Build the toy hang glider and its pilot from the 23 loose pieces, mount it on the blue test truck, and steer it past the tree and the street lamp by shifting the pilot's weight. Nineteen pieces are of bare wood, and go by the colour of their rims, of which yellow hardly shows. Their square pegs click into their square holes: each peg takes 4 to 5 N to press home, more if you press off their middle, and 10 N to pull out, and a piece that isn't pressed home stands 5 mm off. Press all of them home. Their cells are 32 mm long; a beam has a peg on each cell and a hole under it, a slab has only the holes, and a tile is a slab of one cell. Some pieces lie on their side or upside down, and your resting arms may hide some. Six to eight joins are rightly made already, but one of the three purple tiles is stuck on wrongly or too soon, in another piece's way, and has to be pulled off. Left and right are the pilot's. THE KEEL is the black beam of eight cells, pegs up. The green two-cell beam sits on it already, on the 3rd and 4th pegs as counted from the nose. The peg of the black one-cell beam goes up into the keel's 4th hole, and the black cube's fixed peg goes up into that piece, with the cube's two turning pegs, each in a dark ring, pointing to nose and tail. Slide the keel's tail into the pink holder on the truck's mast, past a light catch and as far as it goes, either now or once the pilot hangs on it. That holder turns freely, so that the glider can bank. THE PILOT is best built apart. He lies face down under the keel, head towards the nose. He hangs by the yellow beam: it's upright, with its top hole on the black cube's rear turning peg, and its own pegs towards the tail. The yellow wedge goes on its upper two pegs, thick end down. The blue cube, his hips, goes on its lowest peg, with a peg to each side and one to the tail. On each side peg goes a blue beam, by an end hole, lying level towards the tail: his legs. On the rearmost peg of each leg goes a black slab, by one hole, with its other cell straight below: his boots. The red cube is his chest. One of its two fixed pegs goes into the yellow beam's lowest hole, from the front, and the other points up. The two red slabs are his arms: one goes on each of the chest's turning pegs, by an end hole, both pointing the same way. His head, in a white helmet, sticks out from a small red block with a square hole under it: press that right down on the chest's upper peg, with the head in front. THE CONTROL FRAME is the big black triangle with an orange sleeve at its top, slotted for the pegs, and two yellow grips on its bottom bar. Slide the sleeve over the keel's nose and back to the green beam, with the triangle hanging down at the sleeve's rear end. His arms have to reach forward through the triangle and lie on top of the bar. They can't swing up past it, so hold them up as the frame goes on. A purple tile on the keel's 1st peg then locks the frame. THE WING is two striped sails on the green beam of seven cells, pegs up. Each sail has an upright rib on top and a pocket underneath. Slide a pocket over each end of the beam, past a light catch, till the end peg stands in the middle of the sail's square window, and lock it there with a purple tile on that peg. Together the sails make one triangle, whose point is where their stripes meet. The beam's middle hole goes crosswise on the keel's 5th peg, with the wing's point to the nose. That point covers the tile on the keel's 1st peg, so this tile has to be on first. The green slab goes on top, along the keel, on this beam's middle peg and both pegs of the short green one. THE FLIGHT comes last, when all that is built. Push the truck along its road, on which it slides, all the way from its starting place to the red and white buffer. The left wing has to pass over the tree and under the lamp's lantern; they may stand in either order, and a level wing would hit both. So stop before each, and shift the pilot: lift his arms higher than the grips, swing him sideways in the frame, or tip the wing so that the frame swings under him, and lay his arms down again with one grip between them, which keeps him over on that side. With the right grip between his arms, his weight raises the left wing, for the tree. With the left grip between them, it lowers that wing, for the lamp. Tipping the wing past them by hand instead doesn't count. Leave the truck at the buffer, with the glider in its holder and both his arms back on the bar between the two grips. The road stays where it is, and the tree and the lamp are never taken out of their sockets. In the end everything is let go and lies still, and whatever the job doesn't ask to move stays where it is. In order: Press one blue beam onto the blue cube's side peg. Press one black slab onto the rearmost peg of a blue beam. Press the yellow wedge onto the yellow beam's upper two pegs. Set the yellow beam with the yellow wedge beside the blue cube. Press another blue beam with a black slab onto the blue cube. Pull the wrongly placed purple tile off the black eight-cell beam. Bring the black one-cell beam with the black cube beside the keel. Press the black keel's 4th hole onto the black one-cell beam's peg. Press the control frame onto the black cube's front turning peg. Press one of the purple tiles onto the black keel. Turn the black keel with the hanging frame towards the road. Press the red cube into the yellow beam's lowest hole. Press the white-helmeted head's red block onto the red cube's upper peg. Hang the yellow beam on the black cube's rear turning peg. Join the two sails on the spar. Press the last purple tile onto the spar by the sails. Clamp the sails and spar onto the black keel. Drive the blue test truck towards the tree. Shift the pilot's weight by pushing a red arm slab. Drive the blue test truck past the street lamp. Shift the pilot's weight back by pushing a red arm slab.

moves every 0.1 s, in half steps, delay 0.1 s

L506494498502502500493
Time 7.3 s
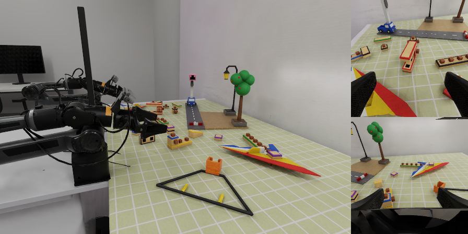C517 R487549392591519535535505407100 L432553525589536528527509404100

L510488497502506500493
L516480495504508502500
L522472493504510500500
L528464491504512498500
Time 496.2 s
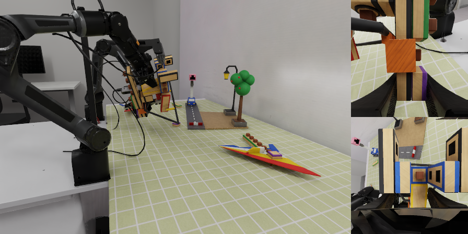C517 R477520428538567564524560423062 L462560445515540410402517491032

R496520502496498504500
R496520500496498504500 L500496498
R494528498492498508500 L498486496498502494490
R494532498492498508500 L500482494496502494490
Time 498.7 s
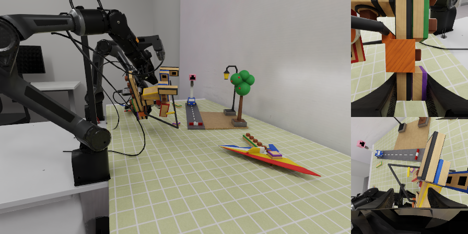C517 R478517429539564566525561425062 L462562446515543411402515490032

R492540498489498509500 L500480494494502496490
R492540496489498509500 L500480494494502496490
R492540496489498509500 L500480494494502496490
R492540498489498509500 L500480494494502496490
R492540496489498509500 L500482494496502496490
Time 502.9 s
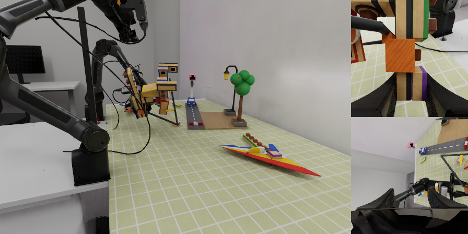C517 R461478435524531592518592465062 L462560446516541410402516490032

R473446549524482535500
R478458543518482533500
R488482529509488522500
R495502522503492516500
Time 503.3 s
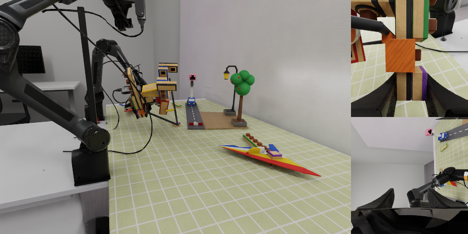C517 R456466441513518598506598482062 L462560446516541410402516490032

R501514516497496512500
R503520514495496510500
R505520512495498510500
R507522512494498508500
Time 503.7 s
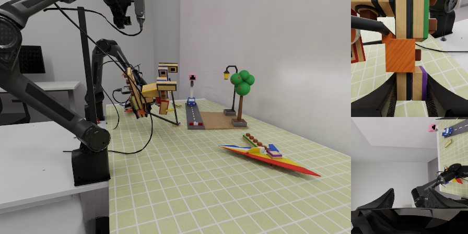C517 R455464441511515598504599484062 L462560446516541410402516490032

R505522512494498508500
R505522512494498508500
R507522512494498508500
R509522512494498508500
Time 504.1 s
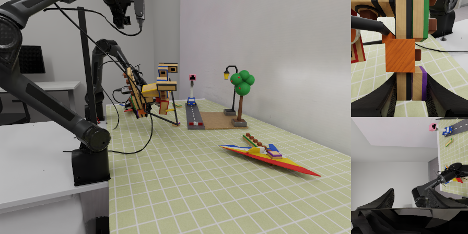C517 R455464442510515598504599484062 L462560446516541410402516490032

R509524512494498508500
R507524512494498506500
R505524512494498506500
R505524512494498506500
R507524510494498508500
R509526511494498508500
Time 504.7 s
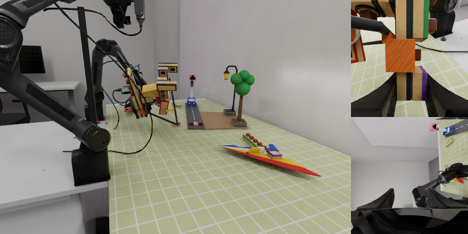C517 R455463442510515598504599485062 L462560446516541410402516490032

R507526510492498508500
R503526512492496508500
R503528512492496508500
R503528512492496508500
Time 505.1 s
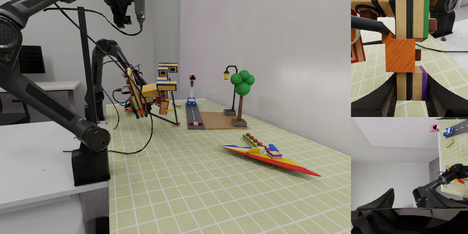C517 R455463442511514598504599485062 L462560446516541410402516490032

R503528512492496508500
R505528512492496508500
R505528512492496508500
R503528512492496508500
R503528512492496508500
R503528512492496508500 L512494507494488506490
R505528512492496508500 L523488511489476509490
R505528512492496508500 L533484520483464517490
R503524510492496506500 L538486532481456523490
R523518519497502516500 L544488540479448527490
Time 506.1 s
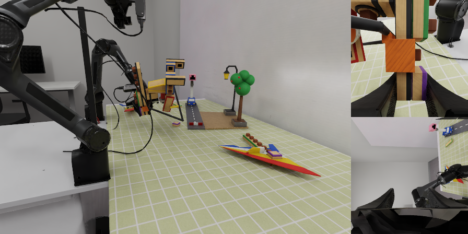C517 R455464442510515598503599484062 L466557447525536410403512478032

R545512528503508526500 L548488545476446529490
R574522550504514544500 L552488547475444527490
R597534567503516556500 L553488551473444527490
R614546582503518566500 L553488551473446525490
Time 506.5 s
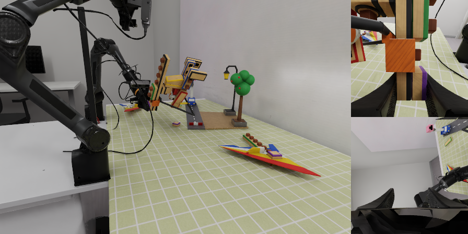C517 R462465447512516598489598486062 L474553452546528416413493450032

R621554590504518572500 L553486551471446523490
R625554593508518573500 L555484551469448520490
R627556593508520573500 L555484551469448518490
R623550590510520569500 L554484549467452518490
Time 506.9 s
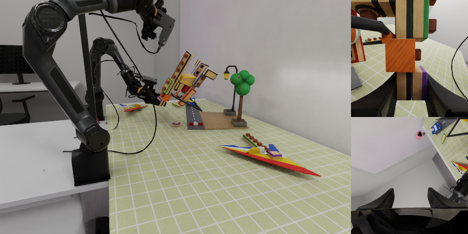C517 R483474462515520597452587490062 L485549461568520430435473429031

R620548590513520567500 L552484547467454516490
R618548588515520563500 L552482547465454514490
R614548586517520561500 L554480545463456512490
R602544577515518553500 L558476545461458510490
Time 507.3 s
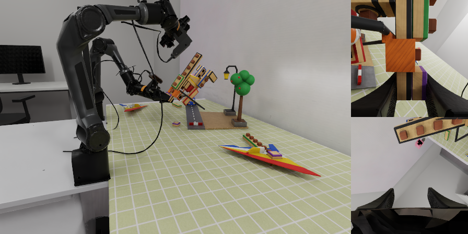C517 R503482477520520596425566502062 L494545469585514449461451422031

R591540569516514547500 L560476543462458508490
R571534556514512537500 L558480541462460508490
R556530547512510531500 L558484541462462506490
R533522530507506520500 L556486539460464504490
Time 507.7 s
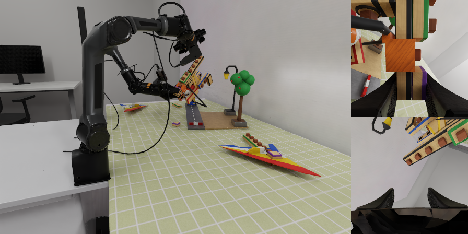C517 R518488487525517595413547515062 L504540478595507471484430430031

R513514517503502514500 L554486537460464504490
R499510510502498508500 L552484535458466502490
R496508506502498506500 L552484531458468502490
R496510506500498506500 L551486529458470500490
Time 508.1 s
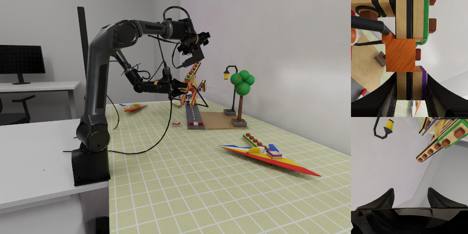C517 R522488490527516595411542518062 L513536486600502494499413451031

R496512506 L551488529458470498490
R496512506 L549488527458472498490
R496514506 L549488525458474496490
R496514506 L544490530462480496490
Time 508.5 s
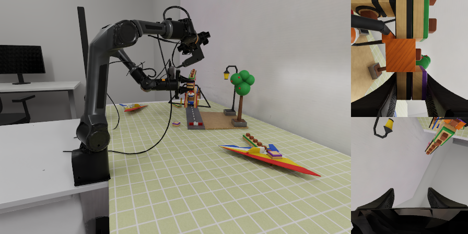C517 R522488490527516595411542519062 L521532494599500516503402480031

R496514506 L542492534466482496490
R496514506 L530498540480492497490
R496514506 L519502549494498500490
R496514506 L512506533504504502490
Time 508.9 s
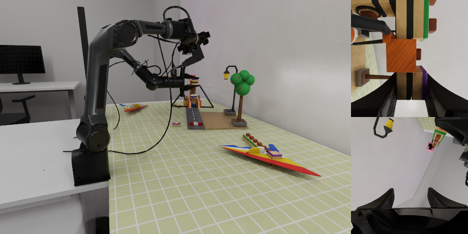C517 R522488490527516595411542519062 L526530501596501528500400504031

R496512506 L509506511510506505490
R496510504 L507506490514510505490
R496508502 L505506482514510505490
R496508502 L505506480514510505490
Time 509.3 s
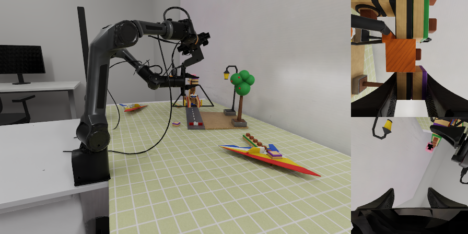C517 R522489490527516595410541518062 L527530507595501531499400507031

R496508502 L505506480514510505490
R496508502 L505506480514510505490
R496508502 L505506480514510505490
R496508502 L505506480514510505490
R496508502 L505506480514510505490
R498508502 L505506484512508505490
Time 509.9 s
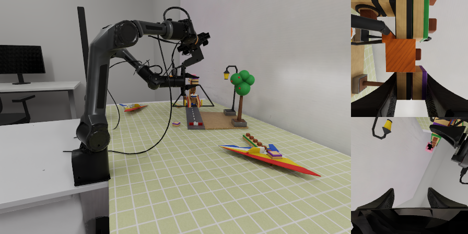C517 R522489490527516595410541518062 L527530506596501529499400505032

R498506500 L503506490510506505490
R498506500 L500506494506504502490
R498506500 L500506496
R498506500 L500506498
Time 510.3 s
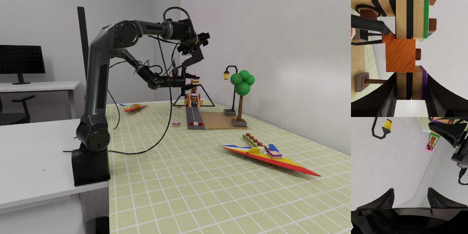C517 R522489490527516595410540518062 L528530504596501526501400502032

R498506500 L500506500
R498506500 L500506500
R498504500 L500506500
L500506502
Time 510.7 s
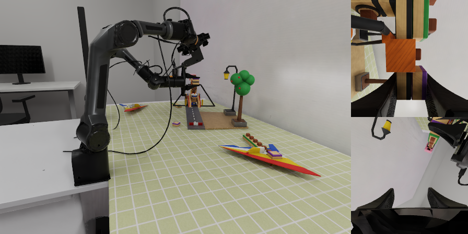C517 R522489490526517595410540518062 L528530504597501526501400501032

L500506502
L500504502
L500504502
L500502506
L499498510500502498490
L499498512
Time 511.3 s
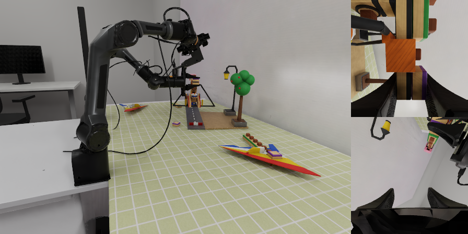C517 R521489490526517595410540518062 L528530504597501526501400501032

L497498514
L497498512
L498496508
L498494506
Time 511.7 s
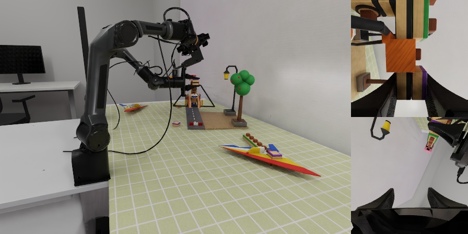C517 R521489490526517595410540518062 L528531505597501525501400501032

L498494506
L498494506
L500494506
L500492506
L498492506
L498492506
L498490508
L498490508
L498490508
L498490506
L498490506
L498490506
L500492504
L498492504
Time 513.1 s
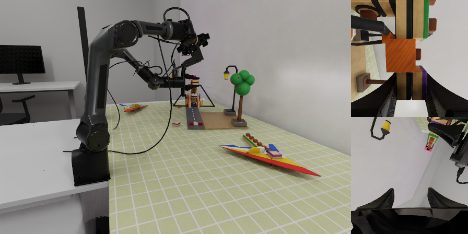C517 R521490490526517595410540518062 L527530505597501525501400501032

L498492504
L498492504
L498492504
L498492504
L498494504
L500496502
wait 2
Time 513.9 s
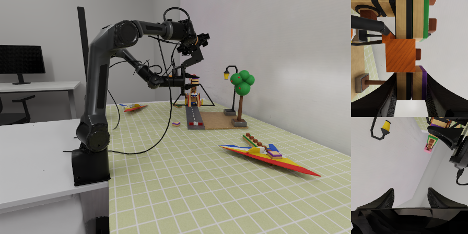C517 R521490490526517595410540518062 L527530506597500525500400501032

hold
L500498502500502500490
hold
L500498508
L499498512
L499500516
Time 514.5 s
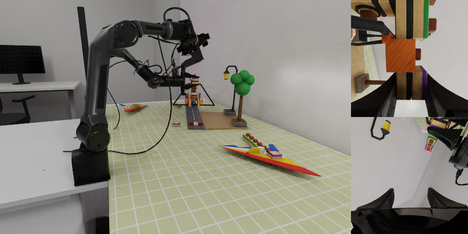C517 R521490490526517595410540518062 L527529507597500524500400501032

L499500518
L499498518
L501498522
L501498522
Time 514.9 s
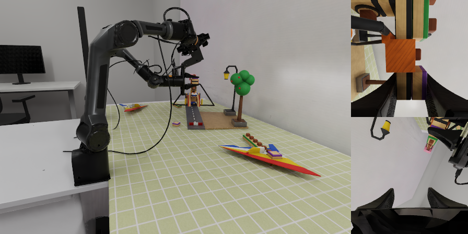C517 R521490490526517595410540518062 L527530507597501523501400501031

L501498522
L501498522
L501498522
L501498522
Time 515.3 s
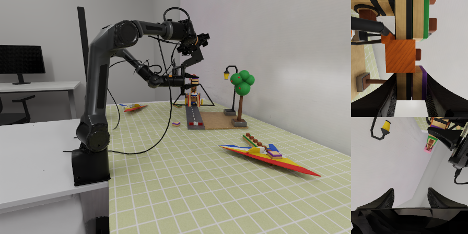C517 R521490490526517595410540518062 L527530507598501522501400501031

L501498520
L501498520
L501498520
L499498528498492498490
L498496534498490496490
L498496540498490496490
L498496540498488496490
L498496546498488496490
L497496552498486496490
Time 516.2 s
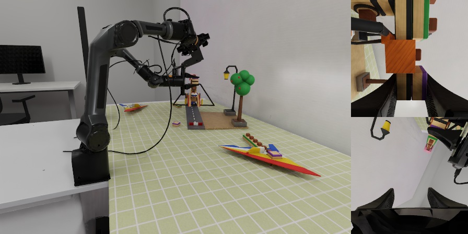C517 R521490490526517595410540518062 L527530507598501521501400501031

L497496554498484496490
L497494554500484496490
L497496554500484496490
L497496554500484496490
L497496554500484496490
L497496554500484496490
L497496554500484496490
L497494554500484496490
L497494554500484496490
L497496554500484496490
L497496554500484496490
L496496534500488496490
L498496506500492498490
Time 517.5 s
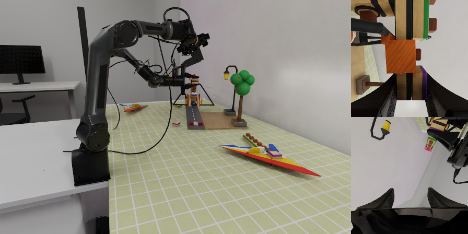C517 R521490490526517595410540518062 L527529511597501524501400501031

L499498478500498498490
L500498468
L500496464498502496490
L500496462
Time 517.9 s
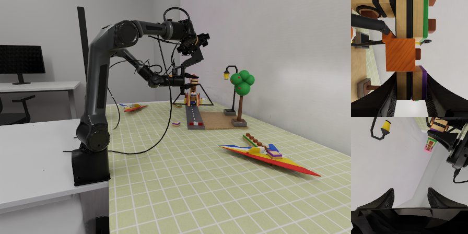C517 R521490490526517595410540518062 L527530511597501526501400501031

L502496466
L502498466
L504498464
L504498466
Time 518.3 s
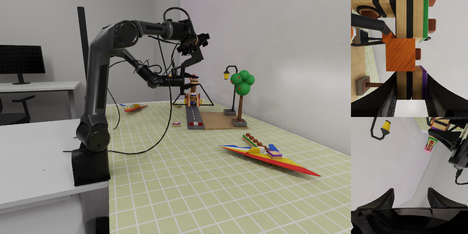C517 R521490490526517595410540518062 L527530509597501525501400501031

L504498468
L503498472
L503498474
L503498476
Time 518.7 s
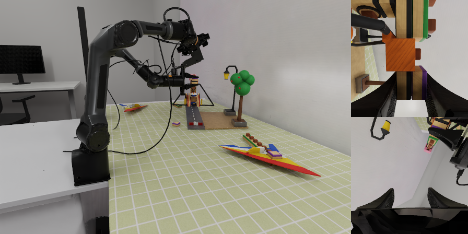C517 R521490490526517595410540518062 L527529507597501526501400502031

L503498478
L503498480
L503498480
L503500482
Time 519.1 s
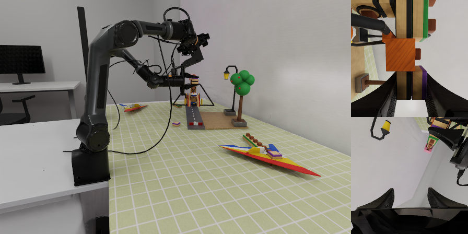C517 R521490490526517595410540518062 L527529506597501525500400502031

L503500486
L503500488
L503500486
L503500488
L503498488
L503498488
L503498488
L503500488
L503500488
L503500488
L501500490
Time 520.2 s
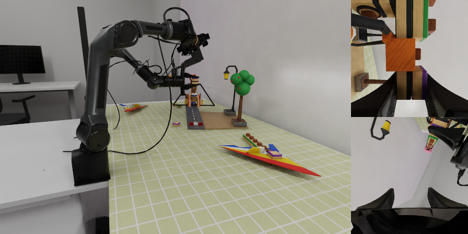C517 R521490490526517595410540518062 L527529505597500525500400501031

L500500492
L500500492
L500500492
L500500492
L500500492
L500500494
L502500496
hold
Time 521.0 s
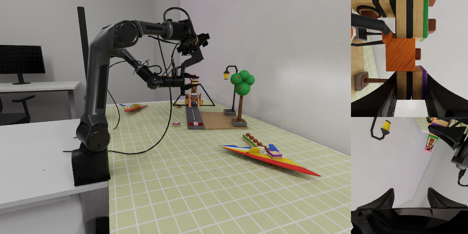C517 R521490490526517595410540518062 L527529504597500525500400501031

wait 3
L500500506
L497498512500498502490
L497498516
L497498510
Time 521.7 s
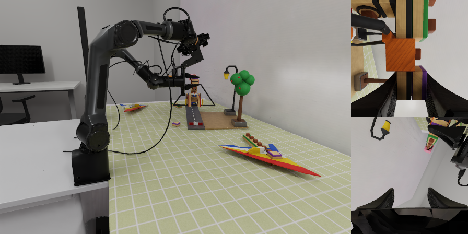C517 R521490490526517595410540518062 L527529504597500525499400501031

L497498510
L498498508
L498498508
L498498508
L498498508
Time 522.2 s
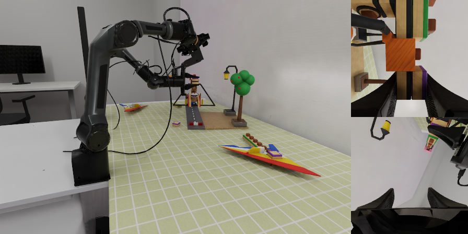C517 R521490490526517595410540518062 L527529505597500525500400501031

L498498506
hold
hold
hold
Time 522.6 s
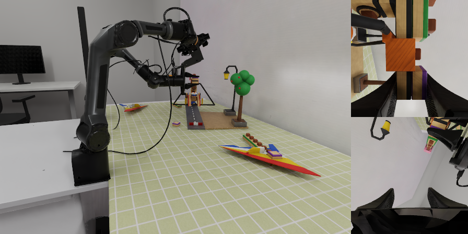C517 R521490490526517595410540518062 L527529506597500526500400501031

hold
hold
hold
hold
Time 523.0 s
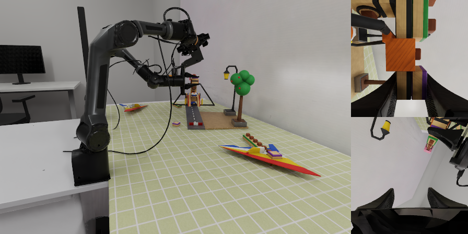C517 R521490490526517595410540518062 L527529506597501526500400501031

hold
hold
L500498500
L500496502
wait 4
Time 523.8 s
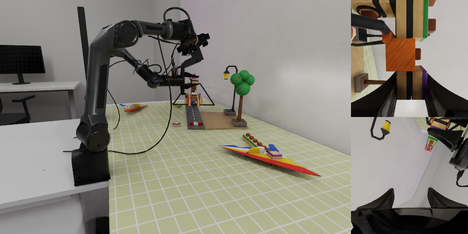C517 R521490490526517595410540518062 L527529506597501525500400501031

hold
L500500502
L500500504498498500490
L500500508
L501500512
L501500516
L501500518
L501498518500500498490
L499498518
